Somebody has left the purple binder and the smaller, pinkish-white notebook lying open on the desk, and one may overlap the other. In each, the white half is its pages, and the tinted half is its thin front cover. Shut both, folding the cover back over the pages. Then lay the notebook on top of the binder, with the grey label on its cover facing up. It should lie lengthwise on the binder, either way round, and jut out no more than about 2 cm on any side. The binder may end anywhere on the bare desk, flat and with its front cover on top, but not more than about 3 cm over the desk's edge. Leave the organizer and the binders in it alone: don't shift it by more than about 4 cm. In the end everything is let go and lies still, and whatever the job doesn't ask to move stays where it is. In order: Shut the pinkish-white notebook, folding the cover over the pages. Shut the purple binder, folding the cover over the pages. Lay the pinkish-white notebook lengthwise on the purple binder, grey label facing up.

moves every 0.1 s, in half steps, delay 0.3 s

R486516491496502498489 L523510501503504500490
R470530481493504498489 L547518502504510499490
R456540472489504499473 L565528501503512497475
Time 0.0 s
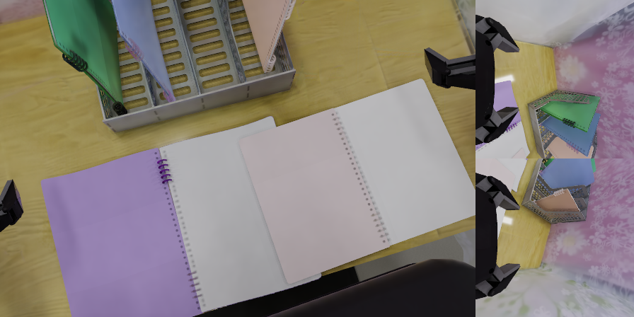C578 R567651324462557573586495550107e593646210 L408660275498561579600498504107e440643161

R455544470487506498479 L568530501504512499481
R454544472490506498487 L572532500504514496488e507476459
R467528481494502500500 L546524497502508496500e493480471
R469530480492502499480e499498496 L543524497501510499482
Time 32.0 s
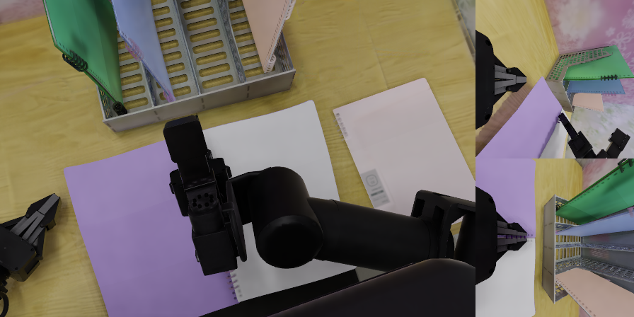C578 R477690289483577562596500527007e571651243 L421699271548537580586500449000e419634161

L504510499
L503506500
L504502499
L504502499
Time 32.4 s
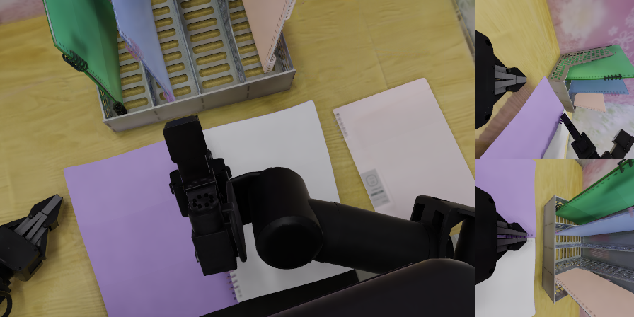C578 R477690289483577562596500527007e571651242 L421701271548537580586499449000e420635162

L504502499
L504502499
L504502499
hold
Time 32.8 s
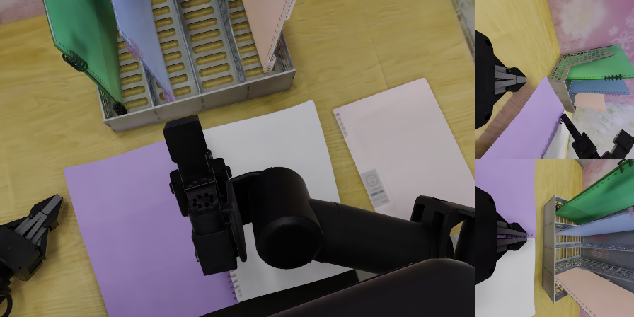C578 R477690289483577562596500527007e571651242 L421701271548537580586499449000e420635162

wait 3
L518512505
L536524511
L553516515
L557504519
R500526506494500500493 L539500511
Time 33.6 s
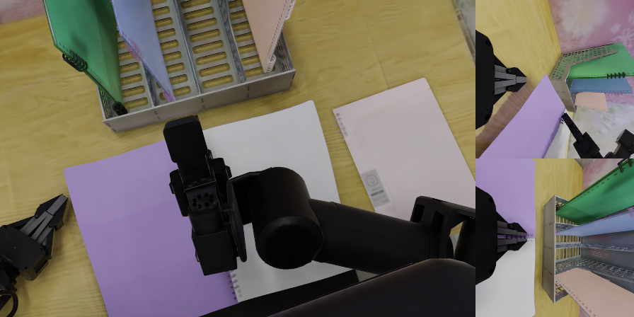C578 R477690289483577562596500527007e571652242 L425704272548537580586499449000e422636162

R496552511489500496493 L517500504
R501564513485502495493
R501558510486502496493e483502499
R501544507492500497493e487500498 L504498502
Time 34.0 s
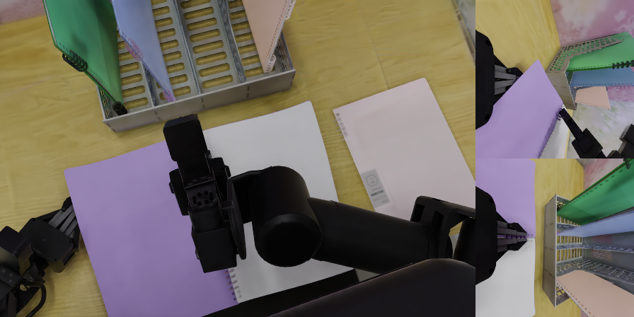C578 R477695290484579559596500527007e570652242 L432704274548537580586499449000e424638162

R503532503495500497493 L504498502
R503518503497500497514
R503508503499502499511
R503502503499502499508
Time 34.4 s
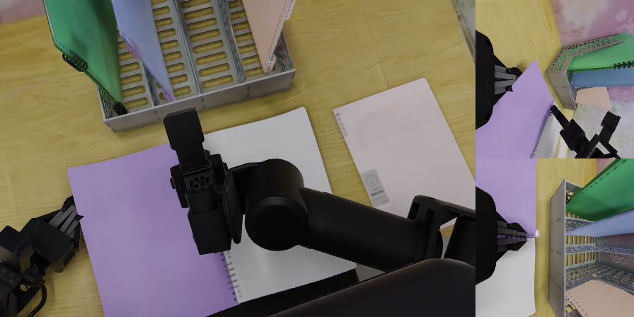C578 R476703291484583553596501527007e568652242 L433705274548537580586499449000e424638162

hold
hold
hold
R501482499500500500506 L507488502
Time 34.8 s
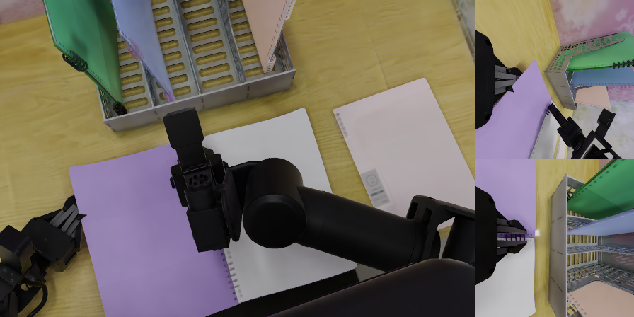C578 R477704291486584552596500526017e567652242 L433704275548537580586499449000e424638162

R500462500500500500506 L514478504
R515442508507504502506 L517456504500506500500
R532432515514508504500 L517440504500510500500
R554432519517510504500 L526424509501514501500
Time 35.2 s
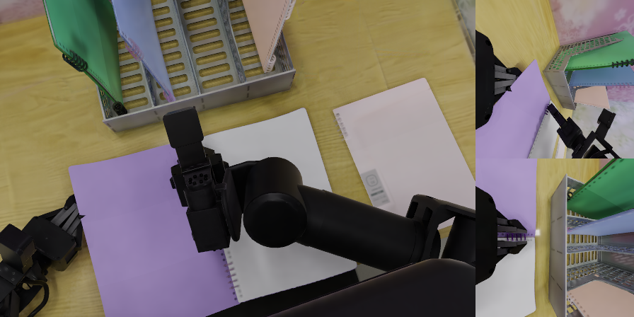C578 R477702291486584552596499526020e568652242 L434703275548537580586499449000e424637162

R568432523518512503500 L538418509500518503500
R575436525518514503500 L552416513500520500500
R575438525520512504500e555496465 L563418517500520500500
R568450523517510504506e542498457 L566438517501516501500
